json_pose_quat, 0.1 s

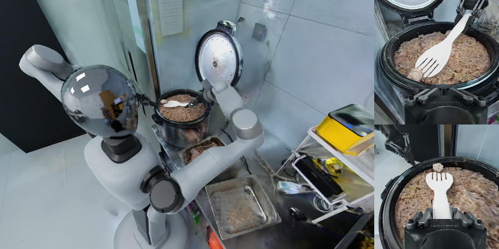R 503 172 317, -16 71 -69, 99 15 -7, 34. L 387 344 289, 62 -49 -60, -63 -78 -1, 0. Camera -105 -402 1019, 50 47 -73, 68 -73 0
{"right": {"position": [0.503, 0.172, 0.317], "rotation": [0.319, -0.611, -0.687, -0.231], "gripper": 0.034}, "left": {"position": [0.387, 0.344, 0.289], "rotation": [0.143, 0.844, -0.301, 0.421], "gripper": 0.000}}

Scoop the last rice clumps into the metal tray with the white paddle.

{"right": {"position": [0.501, 0.174, 0.319], "rotation": [0.346, -0.644, -0.654, -0.193], "gripper": 0.000}, "left": {"position": [0.384, 0.345, 0.284], "rotation": [0.144, 0.847, -0.298, 0.415]}}
